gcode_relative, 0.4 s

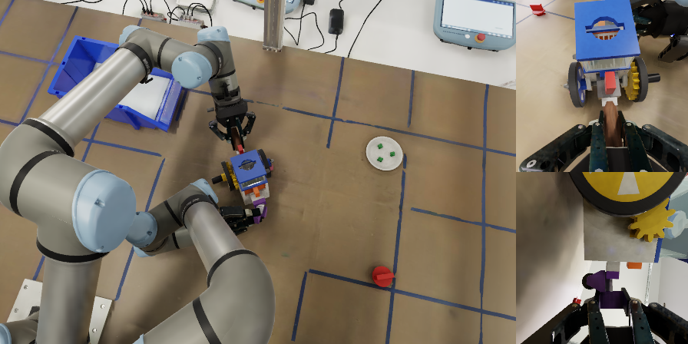R 415 -84 84, 44 -90 1, 27 15 95, 34. L 612 16 62, -56 -30 -77, -46 89 -1, 23. Camera 256 -122 972, 30 7 -95, 22 -98 0

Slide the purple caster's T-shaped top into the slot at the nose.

T1 G91 G1 X-0.4 Y-3.1 Z0.6 A-0.1 B0.1 C0.8 S8.6
T2 G91 G1 X-0.3 Y-0.5 Z0.4 A0.0 B0.0 C0.0 S0.3
